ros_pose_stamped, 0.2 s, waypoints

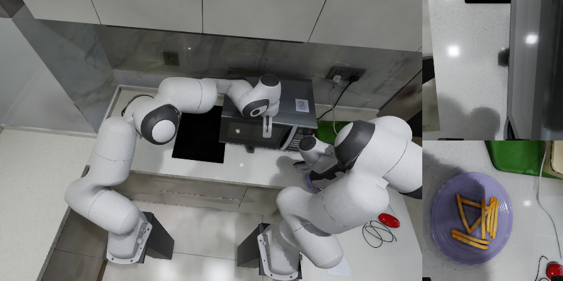R 317 -532 215, 0 -55 -83, 1 -83 55, 75. L 469 -247 343, 1 -18 -98, 100 -5 1, 26. Camera -175 -22 1225, 52 3 -86, 9 -100 2
right_pose: {position: {x: 0.3167, y: -0.5317, z: 0.2152}, orientation: {x: 0.957, y: 0.006, z: 0.000, w: 0.289}}
right_gripper: {position: 0.0748}
left_pose: {position: {x: 0.4692, y: -0.2474, z: 0.3425}, orientation: {x: 0.723, y: 0.685, z: -0.062, w: 0.069}}
left_gripper: {position: 0.0256}

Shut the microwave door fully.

right_pose: {position: {x: 0.3167, y: -0.5313, z: 0.2146}, orientation: {x: 0.957, y: 0.006, z: 0.000, w: 0.290}}
right_gripper: {position: 0.0758}
left_pose: {position: {x: 0.4620, y: -0.2340, z: 0.3545}, orientation: {x: 0.723, y: 0.685, z: -0.067, w: 0.068}}
left_gripper: {position: 0.0777}
